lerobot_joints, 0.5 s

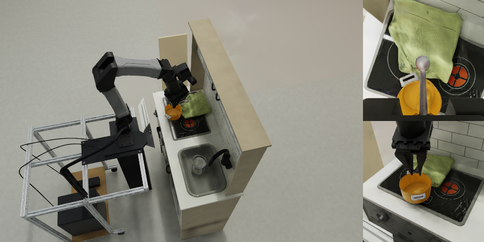R joints 7 81 59 -52 -2 -13, 254 27 94, 27 6 -96, 35 -94 3, 16. Camera 103 -773 1135, 14 55 -82, 97 -23 0
{"j1.pos": 7.1, "j2.pos": 81.4, "j3.pos": 58.8, "j4.pos": -51.5, "j5.pos": -1.9, "j6.pos": -13.2, "grip.pos": 22}

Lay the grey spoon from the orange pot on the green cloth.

{"j1.pos": 7.3, "j2.pos": 85.8, "j3.pos": 56.4, "j4.pos": -34.1, "j5.pos": -4.1, "j6.pos": -8.3, "grip.pos": 0}
